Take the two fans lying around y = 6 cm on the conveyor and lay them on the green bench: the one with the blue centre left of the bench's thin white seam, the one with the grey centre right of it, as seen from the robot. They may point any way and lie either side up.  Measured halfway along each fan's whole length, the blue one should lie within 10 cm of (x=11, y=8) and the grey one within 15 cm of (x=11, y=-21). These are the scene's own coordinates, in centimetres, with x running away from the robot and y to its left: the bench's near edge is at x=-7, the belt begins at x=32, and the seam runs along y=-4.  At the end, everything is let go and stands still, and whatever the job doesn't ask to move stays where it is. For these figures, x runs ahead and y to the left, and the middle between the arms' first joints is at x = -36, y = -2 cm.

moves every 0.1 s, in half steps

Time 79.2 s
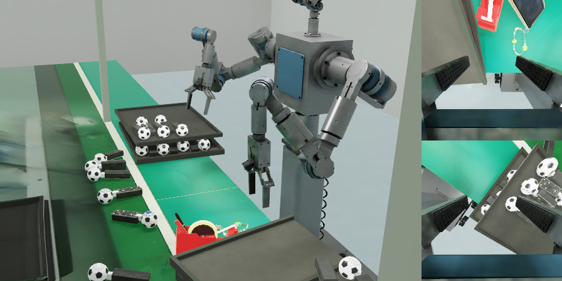C520 R484671796480597486418491556093e509647849 L541685599503600500466501594092e588652598

R492504486497502501480 L488502504499504504480
R487506465496502501480 L476506513501506504480
R469514433490506503487 L447510523498514510486
R453522406485510505500e493506478 L421512531496522518500e498490487
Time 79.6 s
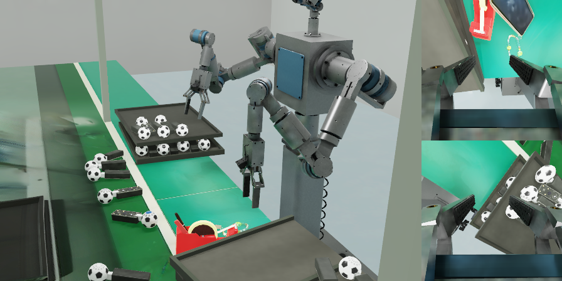C520 R479674788477596484420491560071e508648846 L532686603495600498473500596072e587652598

R448524398485510505500e491508471 L413514534497522520500e500492489
R446524397487510506500 L410514535497524520500
R448526392485510505500 L408514537494524521500
R448524392485510505500 L410514535494522521500
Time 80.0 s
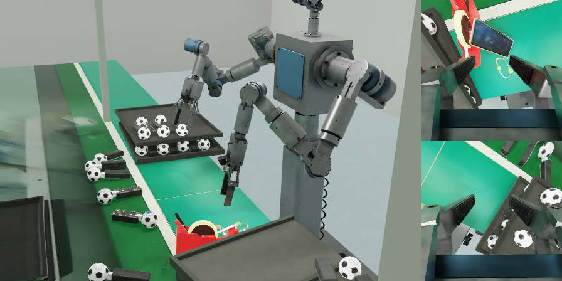C520 R467679767470593477426493567071e507651838 L511688609478598496490501600072e586651597

R448526392485510505500 L410516537497524520500
R447526394485510507500 L410516535497524520500
R447526394485510505500 L410516535497522520500
R449526394485510505500 L410516537497522520500
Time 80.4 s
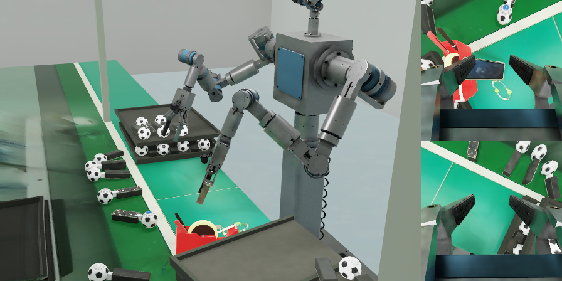C520 R456684748464589471431496572071e507654828 L493689616464593498506504600072e585651598

R450528392485510505500e513520435 L410518537494524521500
R450528392485510505500e515516431 L410520537494524521500
R448530392485510505500 L410522537497522520500
R449530394485510505500 L412520536497522520500
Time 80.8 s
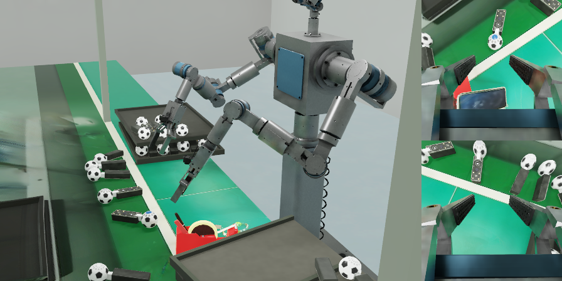C520 R442691724457583465438501579071e510657813 L470692624447585503524512596072e583652601

R449530394485510505500 L412522536497524520500
R449530394486510508500 L412526536497524520500
R453532402487510506500 L417526534498520518500
R458532410488508504500 L427526531496516516500
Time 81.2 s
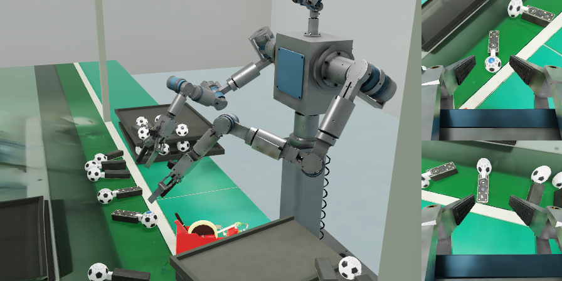C520 R430698704450578462445505583071e512656801 L451697631436576510537519591072e581652604

R467528428493504502500 L442528524499508508500
R476526442e508488448 L456528520
R487520461e512496462 L474522514
R496518477 L488520509
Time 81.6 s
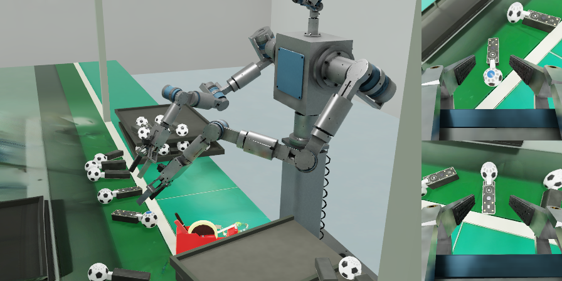C520 R425704694449577461446506584071e513654792 L443701634434574512539520590072e577650608

R500508487 L496512505
R503502492 L503508503
R503502492 L503506503
R503500492 L504508501
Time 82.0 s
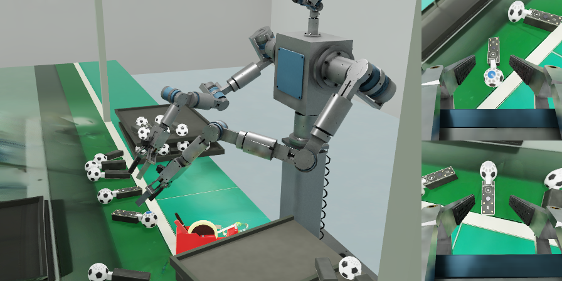C520 R425705694449577462446506584071e513654791 L442702634434574511539520590072e577650608

R503500492 L503508503
R502500494 L503508503
R501500496 L502504501
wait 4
R495508492 L493512502
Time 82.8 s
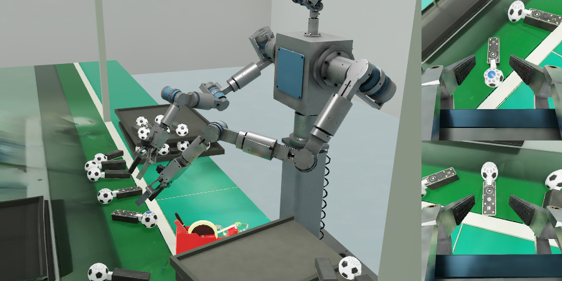C520 R424705693449577461446506584071e513653790 L442703634434575511539520590072e576650609

R489518483 L488522504
R480538473 L476544506500502500500
R473558464 L465564509
R477552468 L471554509
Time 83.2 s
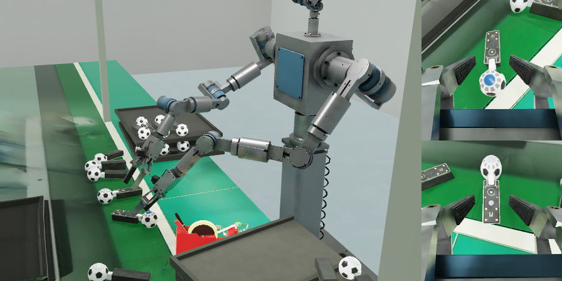C520 R420714688449577461446506584071e513650785 L437714635435575512540521589072e573649613

R482540479 L478542507
R488528487 L487530502
R495516492e510498484 L490516503
R497508497e510502491 L495508502
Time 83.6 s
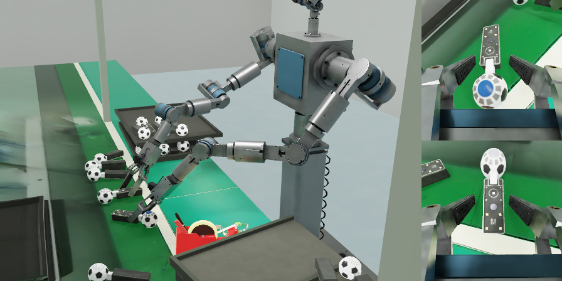C520 R417719685449576461446506584071e514648780 L434719636435575512540521589072e571648616

hold
hold
hold
hold
R500500500500500500460 L500500500498500499460
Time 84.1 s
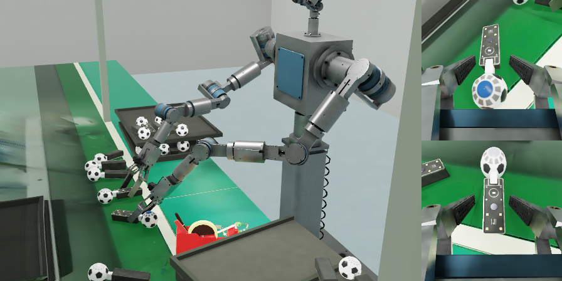C520 R417719685449576461446507584065e514648780 L434719636435575512540521589066e571648616

R500500500500500500460 L500500500498500499460
R499502502500500500460 L500500500500500500460
R500500500498500499461 L500500500500500500460
R500500500500500500462 L501500498500500500460
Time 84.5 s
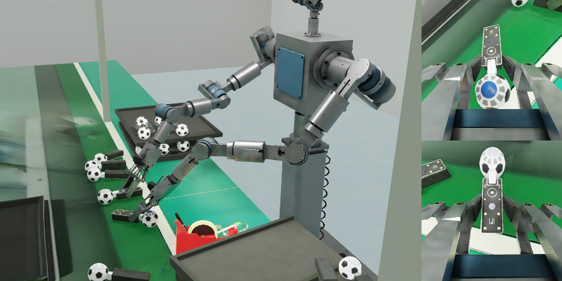C520 R417719684449576460445507583039e514648780 L434719636435575512540521589041e571648616

R502502501500500500463 L501500498500500500460
R500498500500500500463
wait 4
R503486503 L502486501
R506472506 L505474504
R526450522 L524452515
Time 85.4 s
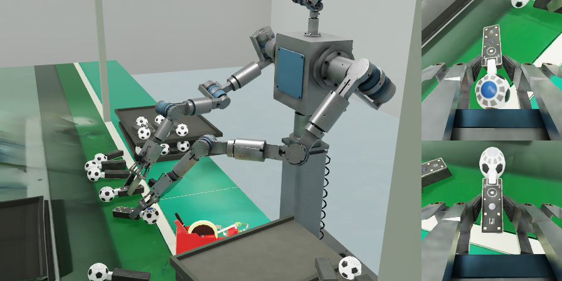C520 R420715685449577460445507583039e514650782 L435714638435575512540520589041e572649616

R542432543500496500490 L543432522500498500490
R558446562500492500490 L559442530500492500490
R569462572500490500490 L574458537498490499490
R575474574500488500490 L582474543498490499490
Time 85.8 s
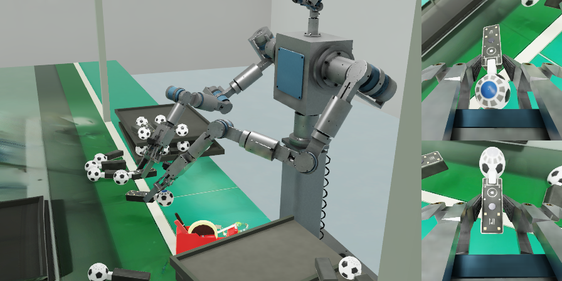C520 R433703698451576457440507580039e518660797 L448702645434575508534521592041e579656615

R576488579500490500490 L584484545500488500490
R576496579501490498490e540542576 L585496546499488497490
R578502579503488499490 L587500549498490499490
R578508577500488500490 L587506549500490500490
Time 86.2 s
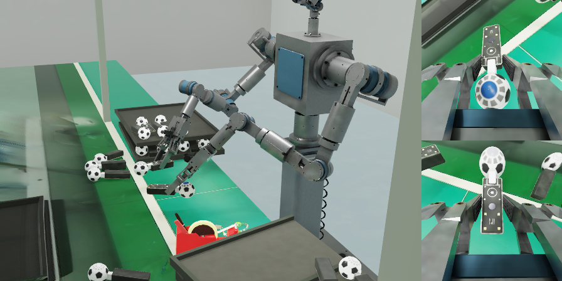C520 R449701714455576453433507574039e526668815 L467701655434575502526521594041e589666621

R576516577500490500490 L589518547501490498490
R576524577502490501490 L584524545500490500490
R576532577503488499490 L583536547500488500490e568544563
R565544566501490498490 L570544541498490499490e570540564
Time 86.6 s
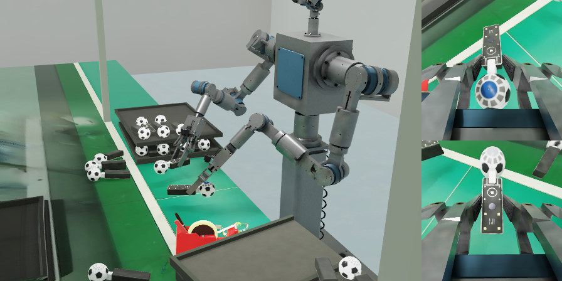C520 R466707730460577450427507568039e537673834 L484707664434575496518521596041e602674630

R555554558500494500490 L560554533501492498490
R539556540 L539552523
R522552523 L519548511e544514525
R511536510 L509534505e537512528
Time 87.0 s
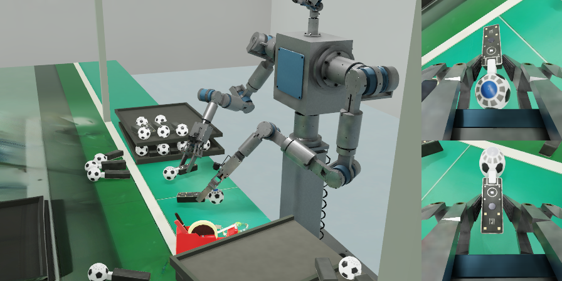C520 R473718737461577449426507567039e547673845 L492717669434575495516520597041e612678636

R505524504 L505522504
R500510500 L502510501
hold
hold
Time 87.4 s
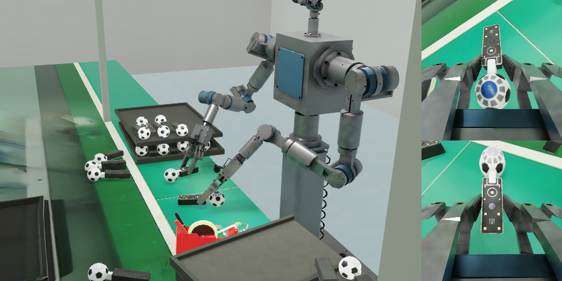C520 R473719737461576448426507567039e549673846 L492719669434575495516520597041e614679638

hold
R499500502500500500532 L501500498500500500530
R500500500500500500532 L500500500500500500530
R500500500500500500528 L500500500500500500526
R500500500500500500510 L500500500500500500509
